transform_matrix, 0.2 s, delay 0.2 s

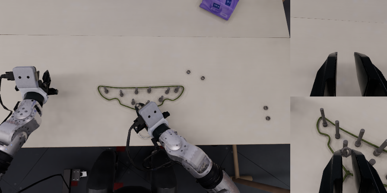R 287 31 68, 61 62 -49, 71 -70 0, 12. L 339 334 93, 85 21 -48, 24 -97 0, 22. Camera 151 24 719, 26 -1 -97, 15 -99 5
right matrix: 0.346 0.711 0.612 0.287 0.348 -0.703 0.620 0.031 0.871 -0.001 -0.491 0.068; gripper: 0.012
left matrix: 0.469 0.244 0.849 0.339 0.120 -0.970 0.213 0.334 0.875 0.002 -0.484 0.093; gripper: 0.022

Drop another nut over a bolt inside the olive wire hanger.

right matrix: 0.346 0.705 0.620 0.299 0.337 -0.710 0.619 0.041 0.876 -0.005 -0.483 0.064; gripper: 0.000
left matrix: 0.469 0.244 0.849 0.339 0.118 -0.970 0.213 0.334 0.875 0.000 -0.483 0.094
